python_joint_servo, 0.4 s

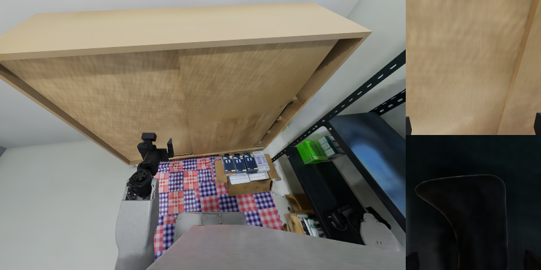R joints 30 -29 -34 69 -70 -37 -25, 152 -787 35, 13 -35 -93, -91 -40 2, 76. L joints -27 4 4 -138 5 41 0, 446 245 432, 94 -1 -35, -1 -100 0, 89. Torso joints -444. Base. Camera 160 58 932, 53 0 -85, 0 -100 0
right.servo_j([0.526, -0.507, -0.588, 1.199, -1.214, -0.654, -0.436])
right.gripper.move(0.076)
left.servo_j([-0.478, 0.071, 0.067, -2.405, 0.092, 0.720, 0.006])
left.gripper.move(0.089)
torso.move(-0.444)
base.move(0.000, 0.000, 0.000)

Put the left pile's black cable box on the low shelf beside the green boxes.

right.servo_j([0.541, -0.501, -0.595, 1.232, -1.209, -0.630, -0.453])
right.gripper.move(0.080)
